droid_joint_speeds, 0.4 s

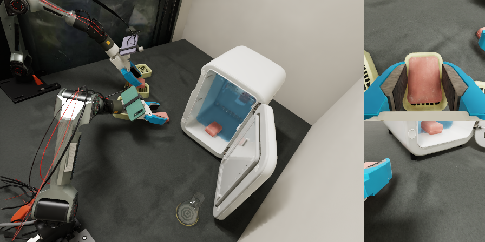R joints 42 133 -78 78 -61 98, 495 -43 41, 93 -9 -37, -10 -99 0, 81. L joints 52 93 -68 -8 27 147, 467 174 78, 63 -28 -73, -41 -91 0, 54. Camera 14 -653 786, 52 50 -69, 83 -50 27

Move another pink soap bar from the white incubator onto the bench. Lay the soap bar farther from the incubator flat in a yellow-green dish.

[-0.02, -0.34, 0.30, -0.06, 0.04, -0.03, 0.46, 0.00, 0.03, 0.08, -0.03, -0.12, 0.04, 0.74]
